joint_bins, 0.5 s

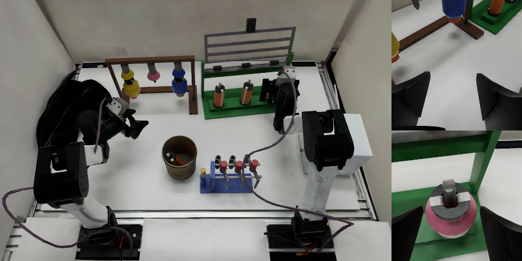R joints 5 117 58 45 8 1, 543 -285 91, 97 -6 -23, -6 -100 1, 80. L joints 9 93 31 50 51 9, 391 235 127, 73 -67 -13, -68 -73 0, 68. Camera -178 14 954, 52 1 -85, 0 -100 -2

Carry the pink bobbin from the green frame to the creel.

128 131 133 126 128 128 244 128 128 128 128 128 128 208
